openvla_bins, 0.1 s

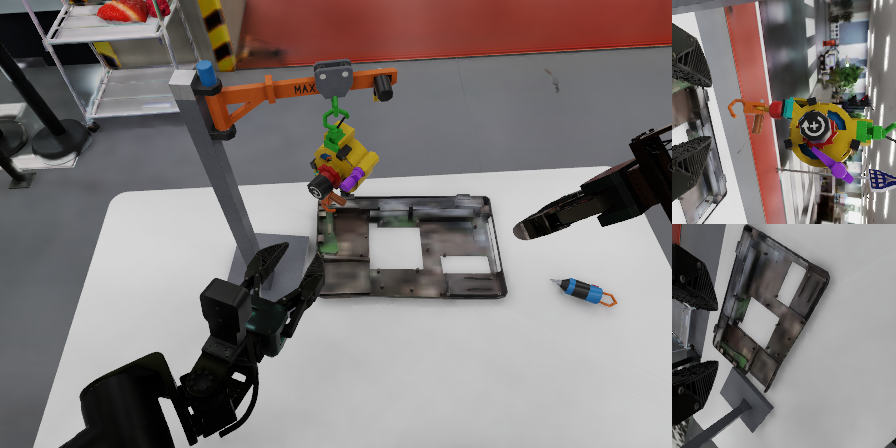R 270 0 660, -45 28 85, -78 35 -53, 49. L -53 43 709, 37 -64 67, 93 28 -25, 47. Camera 845, -5 -56 -82

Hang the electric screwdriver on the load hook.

134 130 131 127 129 126 129 128 128 128 128 128 128 129
